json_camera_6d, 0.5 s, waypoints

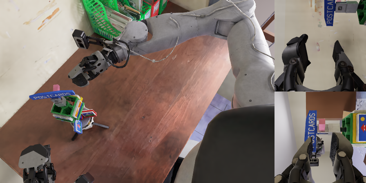R -199 -41 566, -80 55 -22, 0 36 93, 32. L -237 142 447, -17 -94 29, -4 30 95, 42. Camera 903, 0 -36 -93
{"right": {"position": [-0.199, -0.041, 0.566], "rotation": [-0.595, -0.749, 0.291, -0.004, 0.365, 0.931], "gripper": 0.032}, "left": {"position": [-0.237, 0.142, 0.447], "rotation": [0.984, -0.154, 0.086, -0.036, 0.305, 0.952], "gripper": 0.042}}

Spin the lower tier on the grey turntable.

{"right": {"position": [-0.199, -0.041, 0.566], "rotation": [-0.595, -0.749, 0.292, -0.005, 0.366, 0.930], "gripper": 0.032}, "left": {"position": [-0.229, 0.153, 0.437], "rotation": [0.983, -0.163, 0.085, -0.035, 0.290, 0.956], "gripper": 0.042}}
